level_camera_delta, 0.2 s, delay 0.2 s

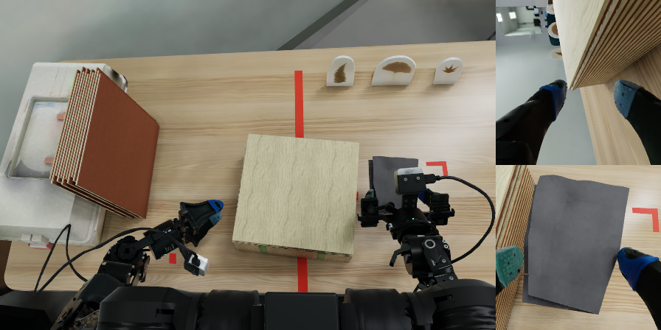R 203 839 271, 0 67 74, 100 -2 3, 83. L -149 841 247, 82 25 52, -22 97 -13, 44. Camera 928, -10 92 38, 99 11 0

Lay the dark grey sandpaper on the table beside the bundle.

R536549483500498500467 L500500500500500500499
